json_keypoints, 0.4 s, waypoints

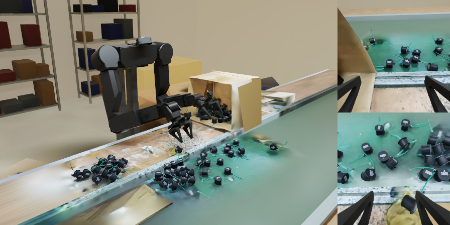R 508 -72 94, 66 -1 -75, -2 -100 -1, 65. L 445 231 122, 93 1 -36, 0 -100 -2, 99. Camera 1408 -997 700, -70 63 -34, 67 74 0
{"right": {"points": [429.0, -71.3, 184.7, 509.0, -29.7, 94.9, 507.2, -114.4, 94.1]}, "left": {"points": [333.1, 230.6, 165.0, 445.0, 171.9, 120.4, 445.2, 290.7, 123.2]}}

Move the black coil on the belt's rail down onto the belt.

{"right": {"points": [403.1, -85.0, 177.4, 483.4, -46.9, 86.2, 478.0, -132.6, 86.0]}, "left": {"points": [333.1, 230.6, 165.0, 445.0, 171.9, 120.5, 445.3, 290.7, 123.2]}}
